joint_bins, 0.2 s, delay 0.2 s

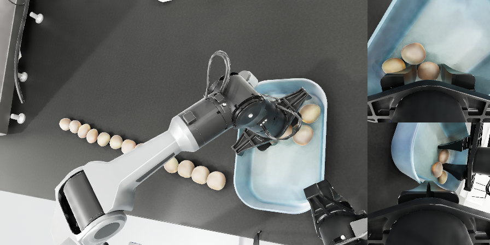R joints 64 78 -11 54 -33 62, 204 -107 70, 70 40 -58, 49 31 81, 0. L joints -45 129 -99 -1 66 -86, 312 -16 19, 1 -1 -100, -66 75 -1, 45. Camera 172 -218 693, 19 53 -83, 12 -85 -52

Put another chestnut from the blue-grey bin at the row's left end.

128 128 128 128 128 128 0 128 128 129 128 127 128 52
